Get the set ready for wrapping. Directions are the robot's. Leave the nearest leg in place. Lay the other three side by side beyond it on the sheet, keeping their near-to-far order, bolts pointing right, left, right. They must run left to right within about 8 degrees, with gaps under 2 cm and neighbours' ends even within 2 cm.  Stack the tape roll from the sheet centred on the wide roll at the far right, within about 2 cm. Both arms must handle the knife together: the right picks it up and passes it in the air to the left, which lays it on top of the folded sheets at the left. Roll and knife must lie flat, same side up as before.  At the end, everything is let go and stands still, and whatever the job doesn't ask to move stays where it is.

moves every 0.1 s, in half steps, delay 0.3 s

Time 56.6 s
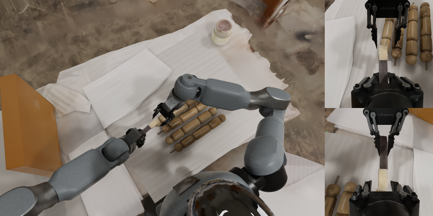C573 R489786321459588477431487571047e610729324 L473785310527586544568515428022e399670224

R590468567490514512500 L424534425502462489490
R589478569490514512500 L420546418503456488490
R582484562491514511500 L422548417506452487490e505558351
R556490543493512507500 L419552415505450489490e517558354
R538496529496508502500 L420550418506450487490
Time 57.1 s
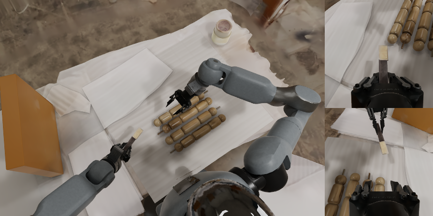C573 R506774333448581473438485577047e628716320 L454791294520583552584512448022e396672199

R519498512 L421548423508452488490
R507500507 L418554421507454493490
L434554436506462494490
L448558448503470495490
L470554469501484498490
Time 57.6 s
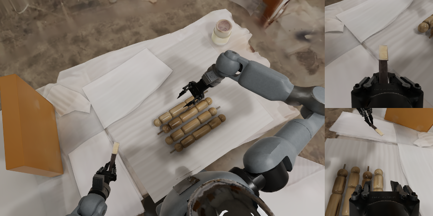C573 R516772341442577473444486581047e637707315 L433803273503577563599504490022e400682169

L484552480499494502490e490522527
L494538491e494522520
L494530494
L497518498
L497512498
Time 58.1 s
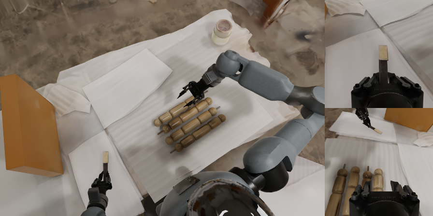C573 R517772341442577473444486581047e637707315 L424815264494575565600501508022e400686169

L498506499
hold
hold
hold
L498502499500500500523
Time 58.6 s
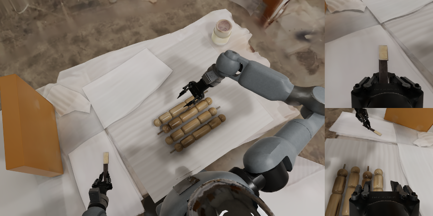C573 R516772341442577473444486581047e637707315 L424819264493575565600502508022e399688173

L498500499500500500523
L499500497500500500518
L501500498500500500506
hold
hold
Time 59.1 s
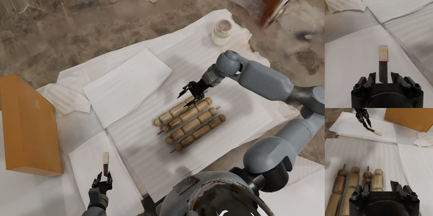C573 R516772341442577473444486581047e637707315 L423819264493575565600502509042e399688172

hold
L502492497
L502486494
L501468487
L503452481
L505436474
L507426474
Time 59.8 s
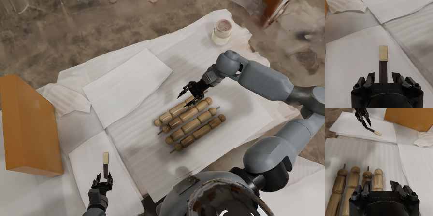C573 R516772341442577473444486581047e637707315 L423817263493575565600502508043e401687168

L507430478
L505438484
L504456490
L500470496e522484476
L501486498e505488496
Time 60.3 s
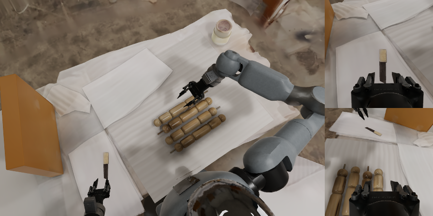C573 R516772341442577473444486581047e637707315 L424801255493576565600502508043e413681145

L503496499
hold
hold
hold
hold
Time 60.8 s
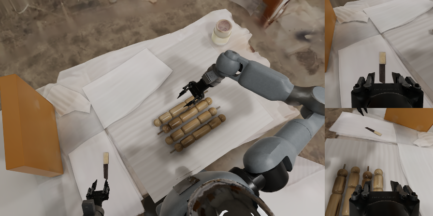C573 R516772341442577473444486581047e637707315 L425796254493575565600502508043e419679139

hold
hold
hold
hold
hold
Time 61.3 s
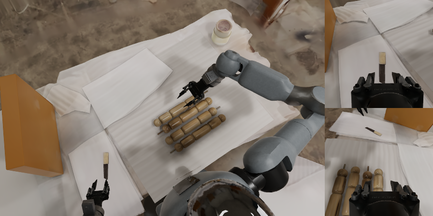C573 R516772341442577473444486581047e637707315 L425796254493575565600502508043e419679139

hold
hold
hold
hold
hold
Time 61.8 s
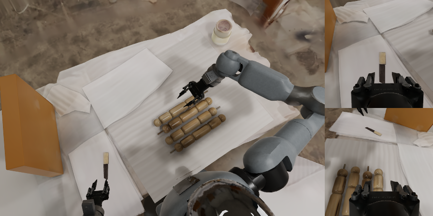C573 R516772341442577473444486581047e637707315 L425796254493575565600502508043e419679139

done
